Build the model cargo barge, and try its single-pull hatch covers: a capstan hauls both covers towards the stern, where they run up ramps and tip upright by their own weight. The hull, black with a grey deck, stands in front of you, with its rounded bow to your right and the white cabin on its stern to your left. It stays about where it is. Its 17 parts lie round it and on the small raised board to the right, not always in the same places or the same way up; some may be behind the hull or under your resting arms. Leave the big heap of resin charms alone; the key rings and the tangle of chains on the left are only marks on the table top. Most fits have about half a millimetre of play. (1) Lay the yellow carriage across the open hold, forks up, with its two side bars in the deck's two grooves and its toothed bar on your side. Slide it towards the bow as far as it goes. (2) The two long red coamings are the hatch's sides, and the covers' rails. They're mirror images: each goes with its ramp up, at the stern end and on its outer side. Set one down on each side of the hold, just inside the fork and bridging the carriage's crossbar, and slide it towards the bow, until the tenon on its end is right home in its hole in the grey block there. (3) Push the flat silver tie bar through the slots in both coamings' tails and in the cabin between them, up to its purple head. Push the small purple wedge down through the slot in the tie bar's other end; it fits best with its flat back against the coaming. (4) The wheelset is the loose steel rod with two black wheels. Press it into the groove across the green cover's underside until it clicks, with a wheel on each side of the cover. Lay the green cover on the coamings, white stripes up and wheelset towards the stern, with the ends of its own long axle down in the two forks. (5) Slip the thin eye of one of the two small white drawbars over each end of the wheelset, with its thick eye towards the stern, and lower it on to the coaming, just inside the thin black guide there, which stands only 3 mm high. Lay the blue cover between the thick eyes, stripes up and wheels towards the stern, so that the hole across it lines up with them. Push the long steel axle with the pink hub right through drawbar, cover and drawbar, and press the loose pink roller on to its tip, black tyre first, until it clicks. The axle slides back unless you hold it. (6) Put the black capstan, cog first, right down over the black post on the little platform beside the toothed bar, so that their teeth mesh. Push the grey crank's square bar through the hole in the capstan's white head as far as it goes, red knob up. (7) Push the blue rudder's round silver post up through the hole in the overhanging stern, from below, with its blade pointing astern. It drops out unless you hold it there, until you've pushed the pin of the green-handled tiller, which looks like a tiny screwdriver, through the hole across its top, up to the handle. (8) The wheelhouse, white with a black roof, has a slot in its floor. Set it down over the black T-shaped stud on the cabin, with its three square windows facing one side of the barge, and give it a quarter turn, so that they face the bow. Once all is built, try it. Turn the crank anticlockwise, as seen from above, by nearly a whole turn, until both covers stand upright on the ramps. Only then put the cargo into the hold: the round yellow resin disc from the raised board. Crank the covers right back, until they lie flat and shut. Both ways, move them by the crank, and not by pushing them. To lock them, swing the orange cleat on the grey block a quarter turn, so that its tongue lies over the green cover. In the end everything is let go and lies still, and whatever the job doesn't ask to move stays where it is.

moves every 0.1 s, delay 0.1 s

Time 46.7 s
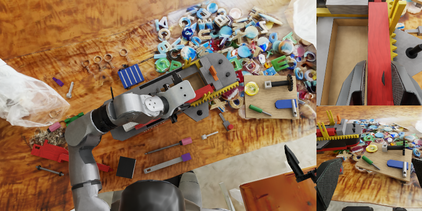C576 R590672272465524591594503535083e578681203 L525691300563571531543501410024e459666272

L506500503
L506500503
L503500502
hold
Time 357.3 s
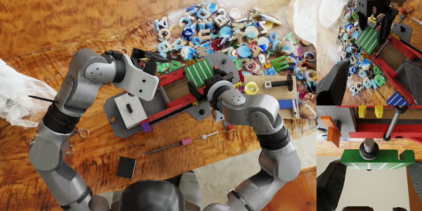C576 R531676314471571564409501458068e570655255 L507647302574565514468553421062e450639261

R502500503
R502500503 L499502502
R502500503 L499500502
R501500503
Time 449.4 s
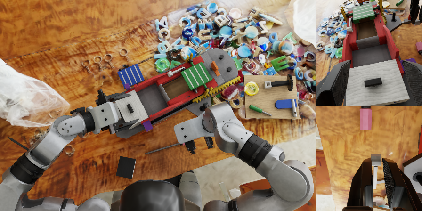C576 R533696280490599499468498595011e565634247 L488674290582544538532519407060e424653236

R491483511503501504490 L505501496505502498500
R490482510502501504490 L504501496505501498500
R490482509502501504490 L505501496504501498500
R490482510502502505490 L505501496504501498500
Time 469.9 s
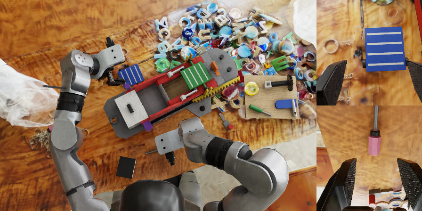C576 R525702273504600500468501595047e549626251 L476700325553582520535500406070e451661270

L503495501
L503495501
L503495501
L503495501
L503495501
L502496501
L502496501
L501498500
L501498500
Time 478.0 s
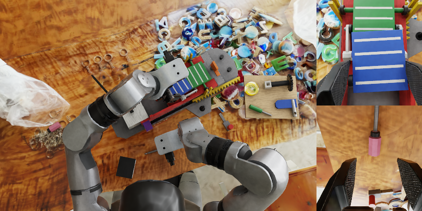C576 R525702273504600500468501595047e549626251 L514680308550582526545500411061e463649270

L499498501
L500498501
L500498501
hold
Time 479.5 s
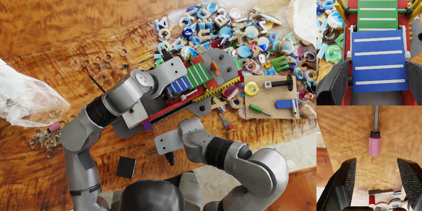C576 R525702273504600500468501595047e549626251 L513680309552581527545501411061e462649270

L500507498
L500504499
L501502498
L500502499
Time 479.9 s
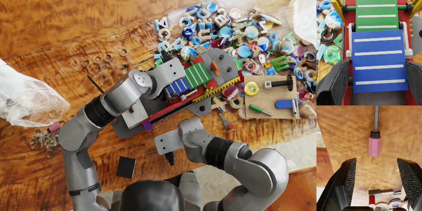C576 R525702273504600500468501595047e549626251 L513681308553581526543501410061e461650270

L500502499
L500502499
L500502499
L500502499
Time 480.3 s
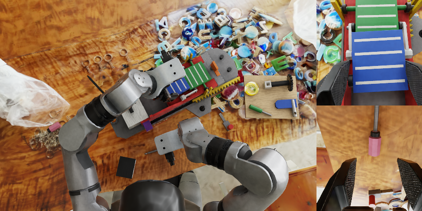C576 R525702273504600500468501595047e549626251 L513681308553581526543501410061e461650270

L500502499
L500502499
L500502499
L500502499
L500502499
L500502499
L500502499
L501502499
L501503498499502501490
L501503498
L501503499
L502500499
L502500498
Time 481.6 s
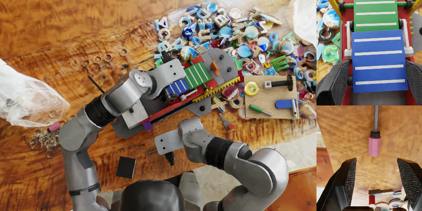C576 R525702273504600500468501595047e549626251 L513682308552582524541501409061e461650270

L502500499
L502499499
L502500498
L501500499
L501500499
L502500498
L501500499
hold
L502500498
L501500499
L501500499
L501501499
L501502499
L501503500
L501504500500499499490
L501505499
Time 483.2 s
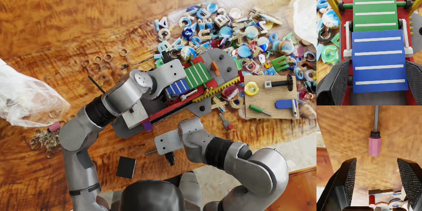C576 R525702273504600500468501595047e549626251 L513683308552582525542501409061e461650270

L501504498
L501504498
L501505498
L501505498e498498499
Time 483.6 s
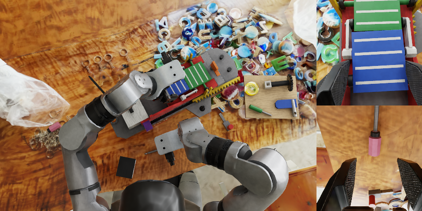C576 R525702273504600500468501595047e549626251 L513684308552581525542501409061e460651271

L501505499e498497499
L501504498
L502502498
L501502499
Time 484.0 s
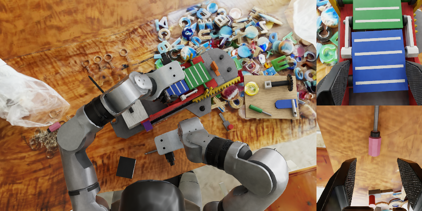C576 R525702273504600500468501595047e549626251 L514685308553581525542501409061e459651270

L500502499
L500502498
L501502498
L501502498
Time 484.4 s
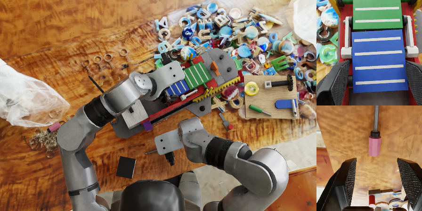C576 R525702273504600500468501595047e549626251 L514685308553581525542501409061e459651270

L500502499
L501502498
L501502498
L501502498
L500502498
L500502498
L501501498
L500502499
L501502498
L501502498
L501502498
L501502498
L501502498
L501502498
L501502498
L501502498
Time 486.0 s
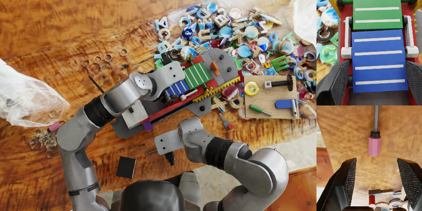C576 R525702273504600500468501595047e549626251 L514685308553581526542501409061e459651270

L501502498
L501502498
L501502498
L501502498
L501502498
L501502498
L501502498
L501502498
L501502498
L500502498
R500503500 L500502498
R501505500500501500500 L500502498
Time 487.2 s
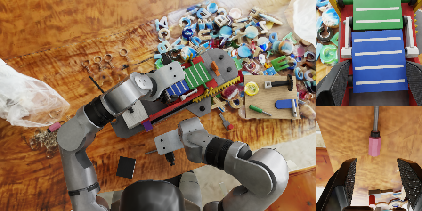C576 R525702273504600500468501595047e549627251 L514685308553581526542502409061e459651270

R501508500 L500502499
R501509499 L500502499
R501509499 L500502499
R501508500501501500500
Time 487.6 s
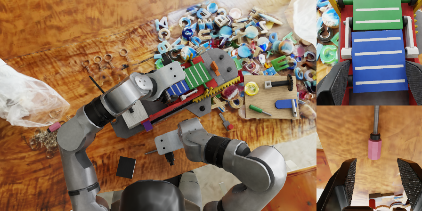C576 R525705273504600500469501595047e549628252 L514685308553581526542502409061e459651270

R501505500
R501505500
R501505500
R501506499
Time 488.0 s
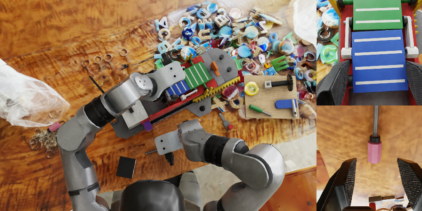C576 R525707273504600501469500595047e549628253 L514685308553581526542502409061e459651270

R501505500
R501505499
R501505499
R501505500
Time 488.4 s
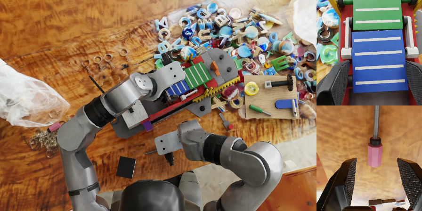C576 R525708273504600501469500595047e548629255 L514685308553581526542502409061e459651270

R502505500
R502505500
R501505500
R501505500
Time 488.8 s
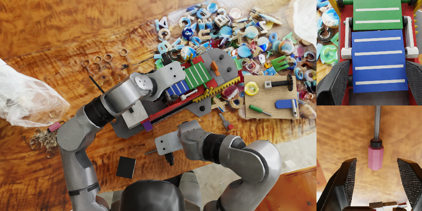C576 R525710273504600501470500595047e548630255 L514685308553581526542502409061e459651270

R501504500
R501504500
R501504500
R501502500
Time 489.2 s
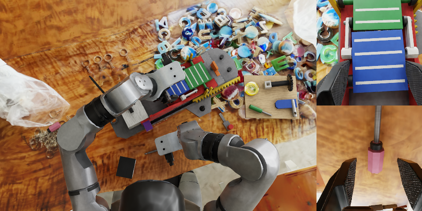C576 R525711273504600501469500595047e548631256 L514685308553581526542502409061e459651270

hold
hold
hold
R501500500500501500460
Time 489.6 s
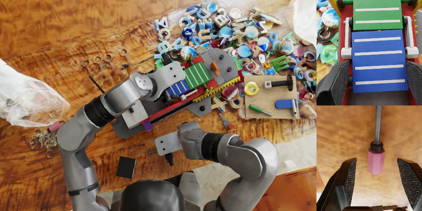C576 R525712273504600501469500595047e548631256 L514685308553581526542502409061e459651270

R501500500500501500460
R501500500500500500467
R501500500500500500483
R501500500500500500483
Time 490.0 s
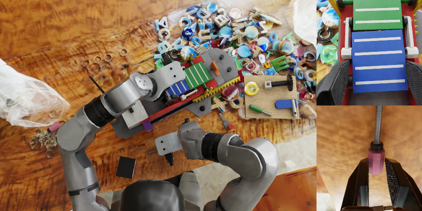C576 R525712273504600501470501595017e548631256 L514685308553581526542502409061e459651270

R500500500500500500483
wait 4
L499500500
L499500501501500500490
L500500501500500500514
L499500502501499500509
L499500502501499501507
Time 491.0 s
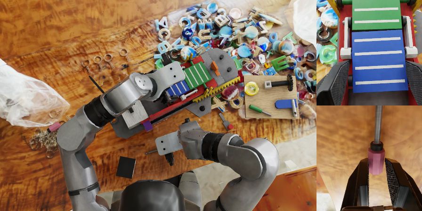C576 R525712273504600501470501595017e548631256 L514685307554581524541500409070e459651270

L499500503
L499500503
L499500503
R500496500 L498498502
R500492500 L497497502
R501487501 L496493501
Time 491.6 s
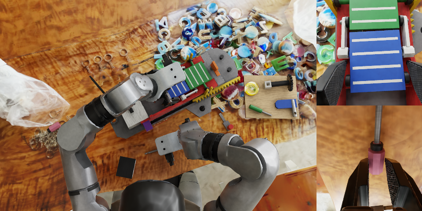C576 R525711273504600501470500595017e548630256 L514685307553581525542500409069e459651270

R502484501500501501490 L495490501
R502483501500502501490 L494486501
R502488501 L496485503503499498500
R503489501500503503490 L494483502503500498500
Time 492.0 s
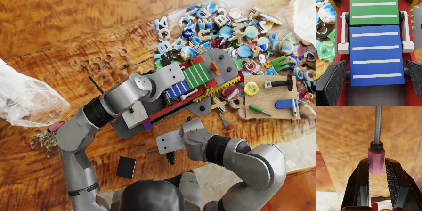C576 R526706273503600500472501596017e551628252 L512684307551582524542500409069e459650270

R506488502500506505490 L494480501502500497500
R507485502500507507490 L492477500503500497500
R505490500499504504490 L493483502503499498500
R506491500499506506490 L492485500502501494491
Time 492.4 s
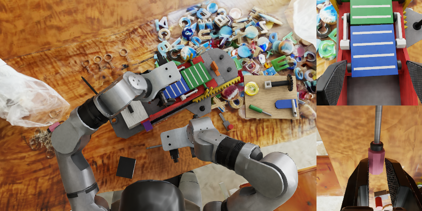C576 R528701273496600500480499598017e556628248 L510680305554581523542498409069e456649269

R508490500498509508490 L492484498500502490491
R508488502498510509490 L492483498500502489495e480497492
R508488501497510509490 L493486496499504487500e479501492
R508487501496512510490e522512488 L492489493497505485500
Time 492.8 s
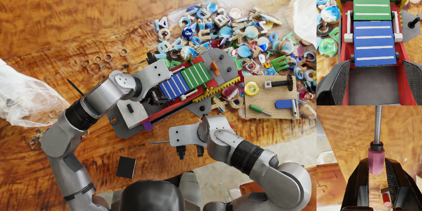C576 R530698273486599497491501600017e562630244 L507678304562576518539490408061e451649267

R507489500497510509490e519512490 L494489495498505486500
R507489500496511508490 L494487494498505485500
R506487500495512509490 L494486493498506482500
R505489501496510507490 L493487496500504485500
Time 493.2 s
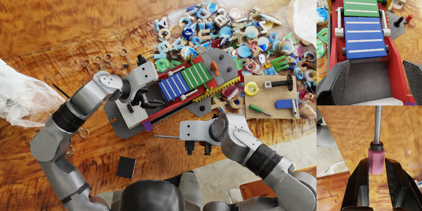C576 R533694272473596495506507600017e568633241 L503678301575565509531476408061e444652265

R505489499494511507490 L494486495499505485500
R505488497491513507490 L494485492498506483500
R504490499493511506490 L494487495499504486500
R504490498492512505490 L493485495500504485500
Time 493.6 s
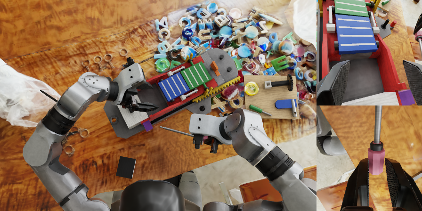C576 R535691272465593491520516597017e570634238 L500677298585552501522465409061e439657262

R504489497491514505490 L493485493499505484500
R505488496488518505490 L492486494499504485500
R504488495487518504490e502503502 L495486496501504488500
R503489495486518502490e500502504 L497487499502502492500
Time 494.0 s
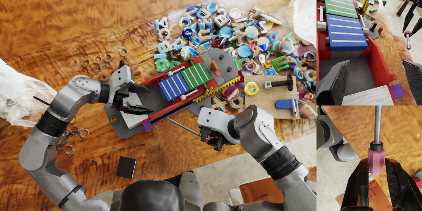C576 R537688270458590486536530588017e571634238 L499676295592539493511458410061e436659260

R502488495487518501490 L498490502503500495500
R501489496488518499490 L498490504503499497500
R500490495487519499490 L498491504503499498500
R499492494487519498490 L498491504503498499500
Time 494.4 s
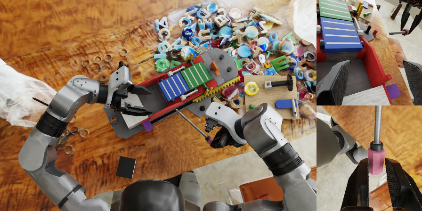C576 R539685268455588482554543572017e570634239 L499675295593536491508457410061e436660260

R499492494487519497490 L499492503504498499500
R499495494488519497490 L499492503504499499500
R498497494488518496490 L499491503504499498500
R497501496492513498490 L499492503503499499500
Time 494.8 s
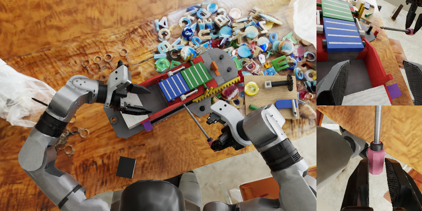C576 R539683266454587479570549551017e568633241 L498675295593536492509457410061e435660260

R496503498495507499490 L499492502504499499500
R497504500497504500490 L499493503503499499500
R497504501498503500490 L499492503504499499500
R497504501 L499492503504499499500
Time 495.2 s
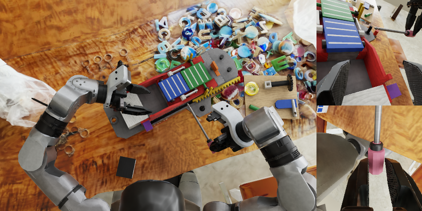C576 R538685265454586478575550543017e567633242 L498675295593536492509457410061e435660260

R497504500499502500490 L500492502504499499500
R498502500 L499492503504499499500
R498502501 L499492503504499499500
R498504501 L499492503503499498500
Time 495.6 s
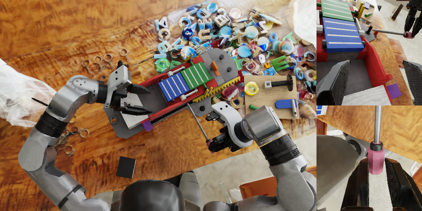C576 R538686265454586478576550541017e567633242 L498676295593536492509457410061e435660260

R498505502 L499492503503499498500
R497504502 L499492503503499499500
R497504502 L499492502503499499500
R497503502 L499492502503499499500
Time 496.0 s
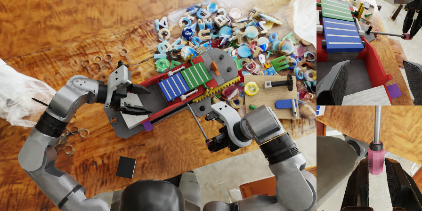C576 R538688265455586478576550541017e567633243 L498676295593536492509457410061e435660260

R498503502 L500492502504499499500
R498502502 L499492503504499498500
R498501501 L499491503504499498500
R498500501 L499491503504499498500
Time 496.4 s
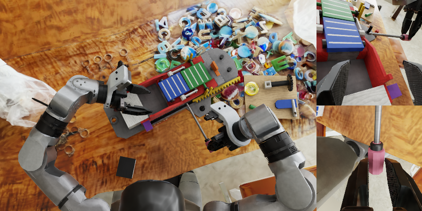C576 R537689266455586478576550541017e567633243 L499676295593536493509458410061e435660260

L499492503503499499500
L499492503503499499500
L499492503503499499500
L499492502503500499500
L499492502503500499500
L499493502503499499500
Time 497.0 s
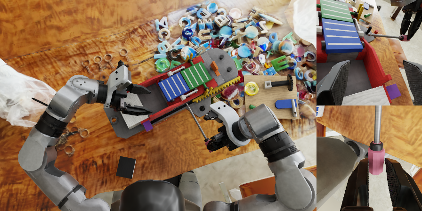C576 R537689266454586478576550541017e567633243 L499675295593536492509458410061e436660260

L499495503503499499500
L499495503503499499500
L499494503503499499500
L499495502
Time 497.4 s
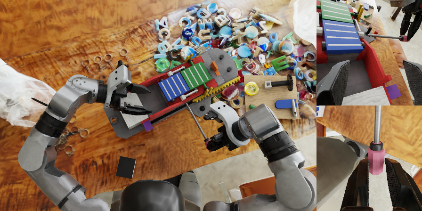C576 R537689266454586478576551541017e567633244 L499675295593536492509458410061e436660260

L499495502
L499495502
L499495502
L499495502
L499495502
L499495503
R499500501 L499495503
R499500503 L499495503
R498500504499500500490 L499495502
R498500505 L499495502
R499500504 L499496501
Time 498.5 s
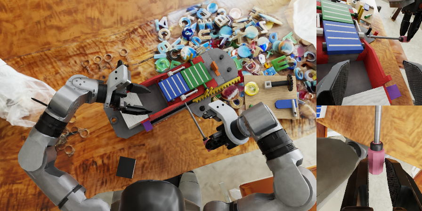C576 R536688267454586477575552541017e566633245 L499675295593536493509459409061e435660260

R500500502 L499496502
L499496502
L499497502
L500496501
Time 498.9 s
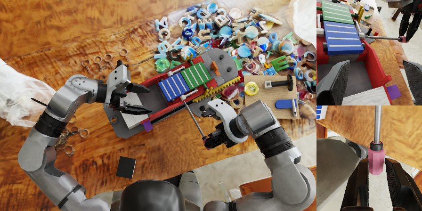C576 R536689267454586477575551541017e565633245 L498674295593536493509459409061e435660260

L500496501
L499497502
L499496502
L499496501
L500497501
L500497501
L499496501
L500497501
L500497501
L499496502
L499496501
L499496501
R501500500 L500497501
R500500502 L499496501
R499500504 L499496502
R497500506 L499496501
R497500507 L499497501
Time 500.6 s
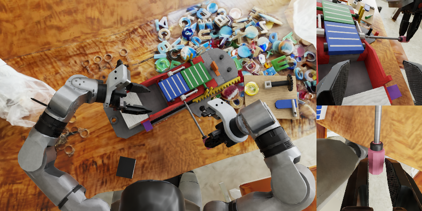C576 R536688268454586477576551541017e565633246 L498674296593536493509459409061e435660260

R497500507 L500497501
R497500506 L499496501
R498500504 L499496501
R498500504 L500496501
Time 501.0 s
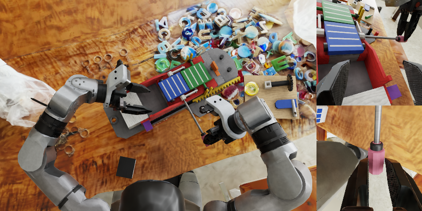C576 R535689270454586477576551541017e563633248 L498674296593536493509459409061e435660260

R497500505 L499497501
R497500505 L499496501
R497500505 L500496501
R498500504 L500497501
